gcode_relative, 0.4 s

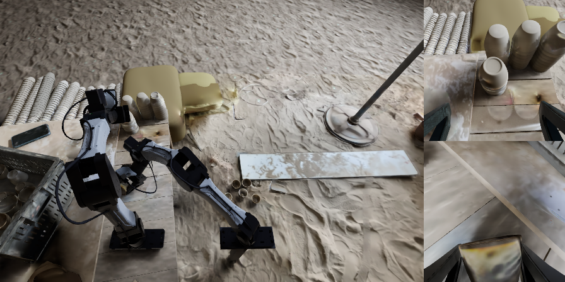R 206 302 514, -60 58 -56, 61 78 16, 57. L 459 328 707, 74 10 -67, 13 -99 0, 87. Camera -187 -48 1427, 57 -3 -82, -2 -100 2

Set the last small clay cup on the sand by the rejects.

T1 G91 G1 X0.6 Y0.1 Z2.9 A0.1 B-0.4 C0.0 S49.9
T2 G91 G1 X0.0 Y0.0 Z0.0 A0.0 B0.0 C0.0 S87.7
